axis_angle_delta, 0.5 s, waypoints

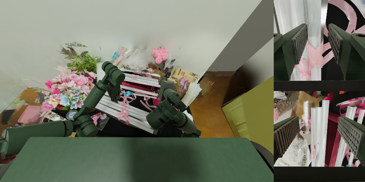R 513 -158 229, 76 -11 -64, -63 14 -77, 59. L 498 163 69, 7 4 -100, 93 -36 5, 30. Base. Head 0 51. Camera 114 2 676, 62 0 -78, 0 -100 0

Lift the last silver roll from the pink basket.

right position: 0.0 0.0 0.0; rotation: 0.83 -0.16 -0.53 0.1; gripper: 6.0
left position: 8.3 -3.0 10.1; rotation: -0.72 -0.50 0.48 9.9; gripper: 6.6
base: 0.0 0.0 0.0
head: 0.0 -0.1
